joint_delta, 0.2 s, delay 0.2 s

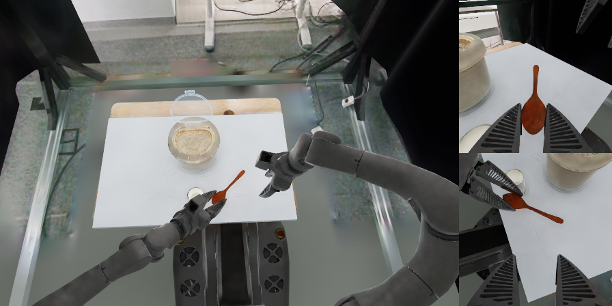R joints 41 -49 -126 -114 83 -56 25, 470 -119 185, 9 24 -97, 94 -33 0, 71. L joints 85 71 26 -141 -67 32 16, 462 48 91, 60 -55 -58, -67 -75 1, 42. Camera 72 37 1240, 45 -3 -89, -4 -100 1

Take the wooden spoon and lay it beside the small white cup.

R506486492497485500514501 L509300582448456580885487
